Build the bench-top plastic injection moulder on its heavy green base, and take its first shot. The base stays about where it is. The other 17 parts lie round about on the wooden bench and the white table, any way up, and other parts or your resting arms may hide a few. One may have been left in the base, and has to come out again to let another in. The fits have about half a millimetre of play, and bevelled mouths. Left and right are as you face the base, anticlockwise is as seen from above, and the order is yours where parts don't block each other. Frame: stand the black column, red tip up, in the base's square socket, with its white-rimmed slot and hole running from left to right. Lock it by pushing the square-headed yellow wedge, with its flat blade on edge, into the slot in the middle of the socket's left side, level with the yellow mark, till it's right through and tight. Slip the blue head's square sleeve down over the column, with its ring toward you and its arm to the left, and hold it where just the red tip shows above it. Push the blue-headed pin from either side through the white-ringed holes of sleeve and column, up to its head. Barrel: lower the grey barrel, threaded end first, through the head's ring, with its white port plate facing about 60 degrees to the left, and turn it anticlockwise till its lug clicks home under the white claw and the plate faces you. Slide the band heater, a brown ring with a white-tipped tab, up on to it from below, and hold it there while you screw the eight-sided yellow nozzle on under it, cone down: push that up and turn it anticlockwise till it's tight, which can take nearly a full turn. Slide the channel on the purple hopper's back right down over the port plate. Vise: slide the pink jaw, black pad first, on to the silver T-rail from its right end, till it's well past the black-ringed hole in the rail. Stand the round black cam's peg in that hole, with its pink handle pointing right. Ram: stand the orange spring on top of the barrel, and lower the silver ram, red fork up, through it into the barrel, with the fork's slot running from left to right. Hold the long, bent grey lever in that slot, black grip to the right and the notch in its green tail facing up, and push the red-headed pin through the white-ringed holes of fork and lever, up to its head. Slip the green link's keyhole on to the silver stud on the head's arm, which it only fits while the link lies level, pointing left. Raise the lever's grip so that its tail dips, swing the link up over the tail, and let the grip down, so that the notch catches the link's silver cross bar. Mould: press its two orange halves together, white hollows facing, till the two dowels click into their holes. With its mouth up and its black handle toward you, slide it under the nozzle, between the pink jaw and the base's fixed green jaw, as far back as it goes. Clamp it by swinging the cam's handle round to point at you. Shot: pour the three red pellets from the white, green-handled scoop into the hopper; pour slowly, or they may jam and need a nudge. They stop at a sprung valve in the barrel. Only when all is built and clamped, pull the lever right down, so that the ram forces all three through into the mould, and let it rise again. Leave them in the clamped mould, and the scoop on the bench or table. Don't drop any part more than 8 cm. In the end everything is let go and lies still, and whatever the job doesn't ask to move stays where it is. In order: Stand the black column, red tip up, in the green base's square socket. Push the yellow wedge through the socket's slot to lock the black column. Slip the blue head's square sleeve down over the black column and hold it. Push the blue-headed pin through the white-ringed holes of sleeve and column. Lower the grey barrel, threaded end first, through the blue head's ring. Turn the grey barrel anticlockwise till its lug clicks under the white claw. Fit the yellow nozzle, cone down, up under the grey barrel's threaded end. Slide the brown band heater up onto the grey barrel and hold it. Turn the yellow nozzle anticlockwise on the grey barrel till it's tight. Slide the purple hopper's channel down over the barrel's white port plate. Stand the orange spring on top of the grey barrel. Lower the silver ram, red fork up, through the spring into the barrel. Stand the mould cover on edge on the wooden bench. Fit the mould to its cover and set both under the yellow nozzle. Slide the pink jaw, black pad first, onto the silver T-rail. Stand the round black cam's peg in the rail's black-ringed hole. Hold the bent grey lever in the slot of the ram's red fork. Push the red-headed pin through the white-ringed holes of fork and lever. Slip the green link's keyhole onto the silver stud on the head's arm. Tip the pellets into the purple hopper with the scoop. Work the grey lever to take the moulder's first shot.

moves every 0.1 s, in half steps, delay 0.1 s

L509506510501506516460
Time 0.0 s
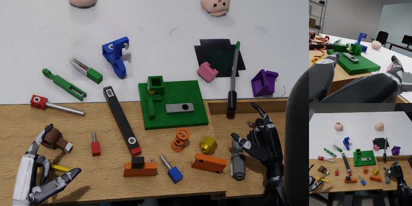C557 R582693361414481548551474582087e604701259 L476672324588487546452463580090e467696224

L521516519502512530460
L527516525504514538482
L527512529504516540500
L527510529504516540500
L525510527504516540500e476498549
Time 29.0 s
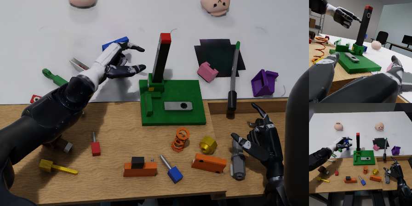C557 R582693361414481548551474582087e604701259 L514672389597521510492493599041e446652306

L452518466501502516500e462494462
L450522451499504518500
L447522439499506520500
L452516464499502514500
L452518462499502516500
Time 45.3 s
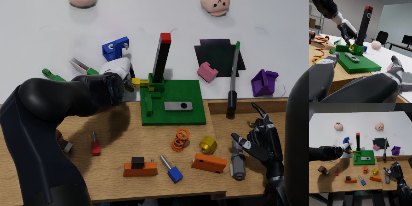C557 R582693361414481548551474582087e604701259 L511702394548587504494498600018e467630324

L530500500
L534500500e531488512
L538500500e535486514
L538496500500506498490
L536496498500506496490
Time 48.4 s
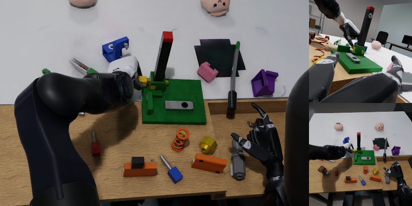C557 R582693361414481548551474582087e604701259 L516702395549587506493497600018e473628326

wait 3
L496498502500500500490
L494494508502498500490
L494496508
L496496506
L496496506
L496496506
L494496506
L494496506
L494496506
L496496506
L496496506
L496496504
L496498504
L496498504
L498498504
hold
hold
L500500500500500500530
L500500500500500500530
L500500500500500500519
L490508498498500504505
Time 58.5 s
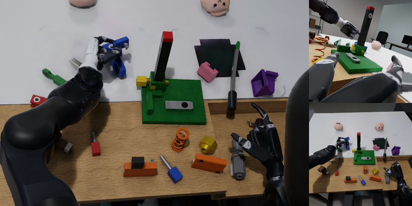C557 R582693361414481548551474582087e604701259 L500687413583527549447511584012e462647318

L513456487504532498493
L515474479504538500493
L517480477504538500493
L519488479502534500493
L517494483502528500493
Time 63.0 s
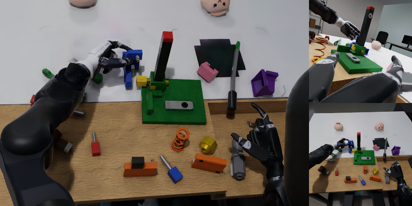C557 R582693361414481548551474582087e604701259 L508688405596525512485512598030e461650317

hold
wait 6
L480486499
L462474496
L444466495
L432460499502498506500
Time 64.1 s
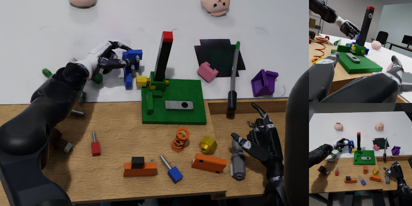C557 R582693361414481548551474582087e604701259 L508687403597524509488512598031e460650316

L446476499501500520500
L468488502502504532500
L484494503502508536500
L490492507504508536500e500470508
L494492508504508536500e503470510
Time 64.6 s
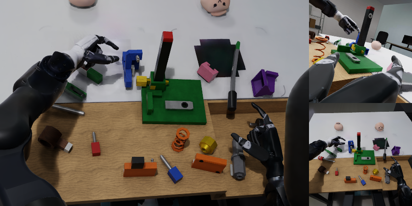C557 R582693361414481548551474582087e604701259 L498684402591541506489510599032e454642315

L494496508502506536500
L496494510502508536500
L497494512502508536500
L503496514500508536500
L507498512498508538500
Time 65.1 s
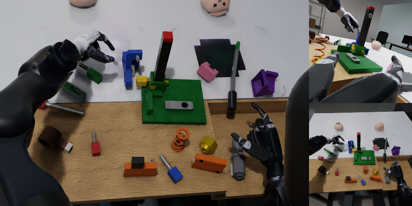C557 R582693361414481548551474582087e604701259 L495686403572570500493507600032e456634318

L517498511498508538500
L521498511498506536500
L524498509496502536500
L524500505494500538500
L522498501494498538500
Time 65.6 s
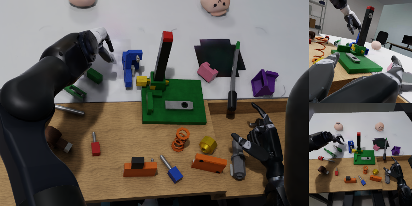C557 R582693361414481548551474582087e604701259 L495689405548587495493509599032e463628323

L524498497494498536500
L522496499499500522500
L522490503502502506500
L512490505
L502496502
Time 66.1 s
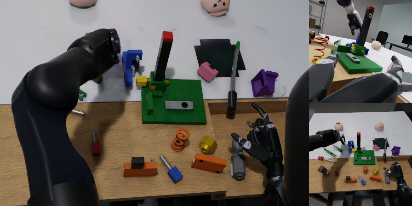C557 R582693361414481548551474582087e604701259 L498690404528596491489512599032e472623326

hold
hold
hold
hold
hold
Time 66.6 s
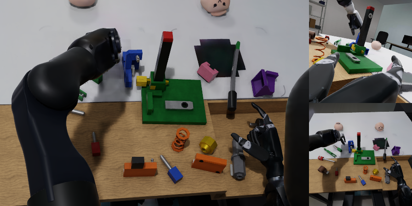C557 R582693361414481548551474582087e604701259 L498689404528596492489511599032e472622326

hold
L514508503
L524514503
L534518502
L528516499
L524514499e530494507
L518512501e530490507
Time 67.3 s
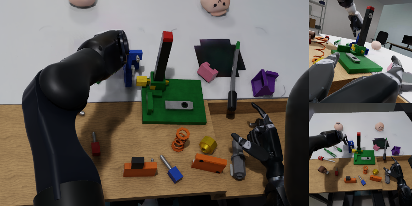C557 R582693361414481548551474582087e604701259 L503692404528596492488512599032e476623327

L522502505
L528496507
L528502505
L522506503
L516506501e520494503
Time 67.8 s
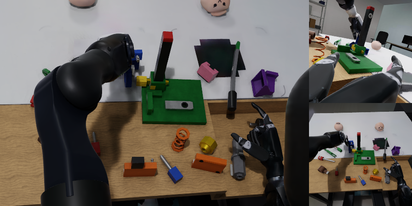C557 R582693361414481548551474582087e604701259 L505694405526596492488511599032e481623328

L510504499e514490503
L508498502
L510492504
L508496502
L506498502
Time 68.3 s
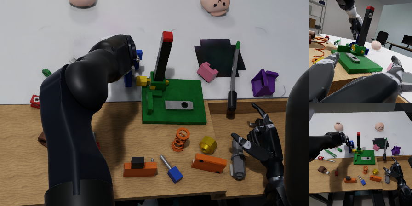C557 R582693361414481548551474582087e604701259 L506695404526596491488512598032e483623329

L504498500
hold
hold
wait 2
L500500500502500500465
L500500500502500500465
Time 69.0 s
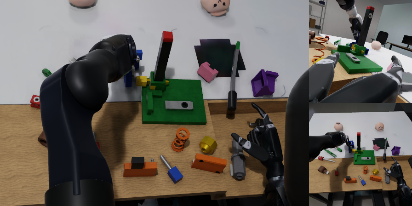C557 R582693361414481548551474582087e604701259 L506694405527596492488511599024e483622329

L498502500500500500489
L498502500498500500493
L500502498500500500493
L500502498500500500493
hold
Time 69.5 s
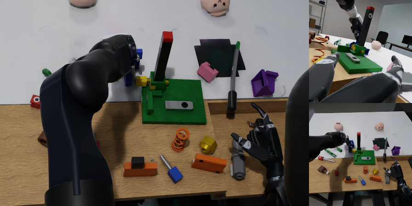C557 R582693361414481548551474582087e604701259 L507694405527596493489511599012e483622329

hold
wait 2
L500474498
L498448498
L489424483503502484493
L469406472505500472493
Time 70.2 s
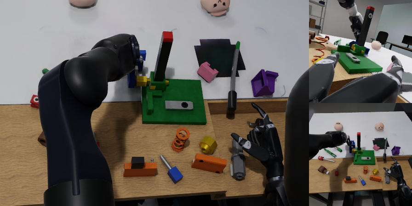C557 R582693361414481548551474582087e604701259 L509691402528595490491513599012e481618328

L446406463506498464493e394414461
L438408459508498462493e394424451
L444408459510498462493
L452416456508498460493
L458422456508498460493
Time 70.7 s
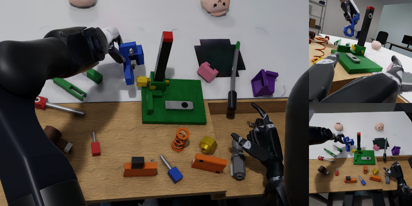C557 R582693361414481548551474582087e604701259 L503676393552585491497513599012e462605321

L460430454508496460493
L468434454508496458493
L472440455506496458493
L476450457504496460493
L480456459504496460493
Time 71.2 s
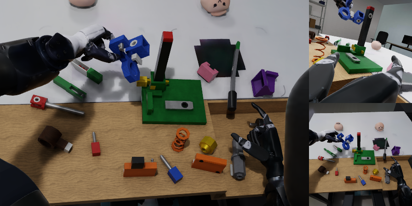C557 R582693361414481548551474582087e604701259 L499658380580560494502508600012e442602307

L490460463506496460493
L494466468504496460493
L501474476504496460493e463554470
L507480484504496460493e469566476
L512498491500496460493
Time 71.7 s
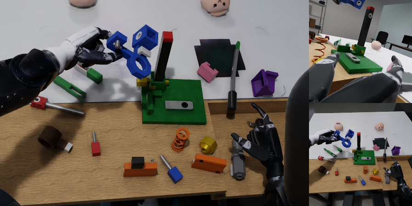C557 R582693361414481548551474582087e604701259 L501647373595530497503501600012e433609299

L516516497496496462493
L530518509498494460493
L543516518500496460493e517602519
L549524522498496464493e525610521
L541544522493496472493
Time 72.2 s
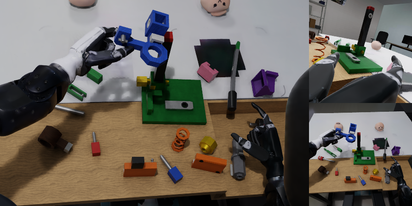C557 R582693361414481548551474582087e604701259 L506644375600499500500498600012e432623300

L535554518491498480493
L529530513497498484493
L523510511501498484493e520566503
L520510509501498488493e516566495
L514526507497498490493
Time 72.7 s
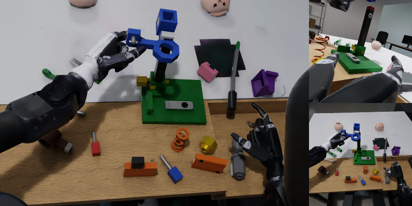C557 R582693361414481548551474582087e604701259 L513647380598480503496498600012e438639304

L514538503494500494493
L514526503498500494493
L516518505500500494493e518552493
L514508505502500494493e518556491
L510514501498502494493
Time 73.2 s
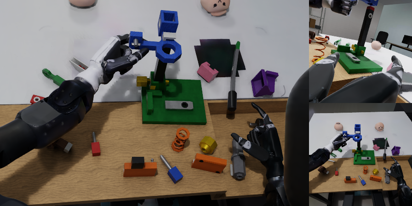C557 R582693361414481548551474582087e604701259 L515651382597475505494499600012e441648303

L508522494
L506512496
L504504498
L504500498
L504498498
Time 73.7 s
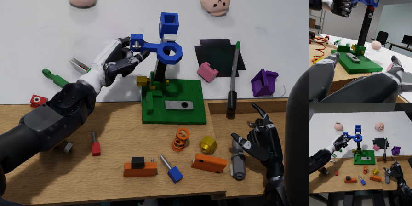C557 R582693361414481548551474582087e604701259 L515654382596473505495501600012e443653302

hold
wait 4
L502498500494498506493
L504498502490498509493
L500496502494498506493e496504496
L498496500e502518492
